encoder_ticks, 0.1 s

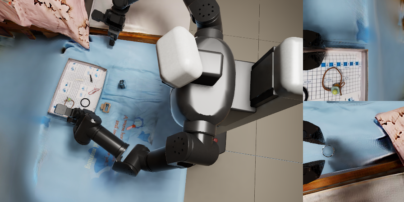R joints -73 -62 91 -81 -127 43 -38, 474 -376 110, 21 0 -98, -18 -98 -4, 35. L joints -39 15 -35 -70 56 47 35, 634 122 88, 64 -4 -77, -7 -100 -1, 3. Camera 137 279 1263, 4 -26 -96, -99 -16 0
1221,1343,3084,1122,602,2538,1611,35,1607,2219,1651,1253,2687,2588,2448,3

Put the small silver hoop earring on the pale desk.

1214,1355,3064,1148,718,2622,1723,38,1607,2219,1651,1253,2687,2588,2448,0
